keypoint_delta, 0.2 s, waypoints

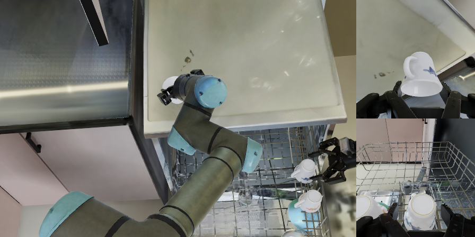R 241 1533 660, -82 57 1, 1 1 100, 74. L -165 1251 818, -39 73 56, -81 2 -59, 68. Camera 713, -10 87 49, 99 12 0

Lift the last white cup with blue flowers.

R529453493502503486499500513 L513465473582536507511520464
